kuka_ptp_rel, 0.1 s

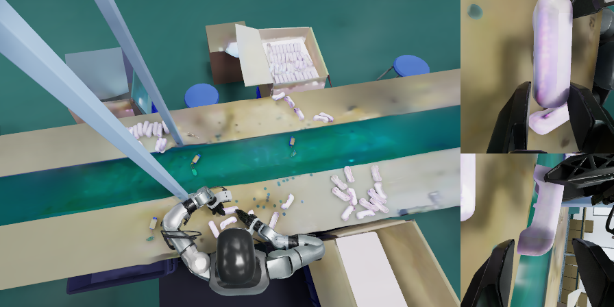R joints -32 -64 70 -49 -45 31 6, 208 -14 102, 57 73 -38, 34 21 92, 46. L joints -96 57 -82 -3 -65 60 -55, 220 60 93, -34 -45 -83, -88 -16 45, 28. Camera 76 15 1117, 40 0 -92, -4 -100 -2

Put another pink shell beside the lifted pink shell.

R: PTP_REL {A1 -2.47, A2 -2.87, A3 -0.28, A4 0.94, A5 1.20, A6 -4.17, A7 1.43}
R: GRIP(47.0)
L: PTP_REL {A1 1.04, A2 3.51, A3 -1.38, A4 -2.80, A5 4.23, A6 -5.42, A7 -2.57}
L: GRIP(17.3)
